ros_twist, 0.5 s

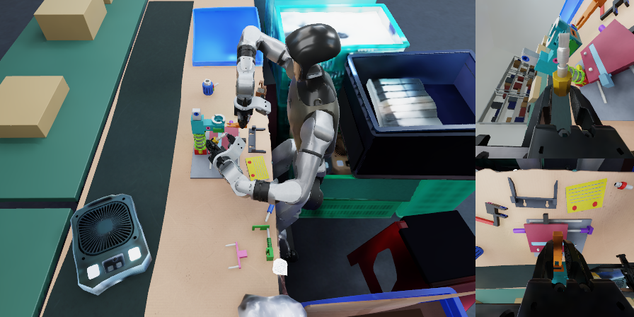R 205 -30 156, 4 1 -100, 5 100 1, 13. L 312 52 151, 39 -89 -23, -49 1 -87, 24. Camera 260 737 948, -3 -61 -79, -100 5 0

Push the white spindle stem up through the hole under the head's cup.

right_twist: {linear: {x: 0.000, y: 0.000, z: 0.000}, angular: {x: 0.00, y: 0.00, z: 0.00}}
right_gripper: {position: 0.000}
left_twist: {linear: {x: 0.010, y: -0.004, z: 0.015}, angular: {x: -0.16, y: 0.03, z: 0.03}}
left_gripper: {position: 0.000}
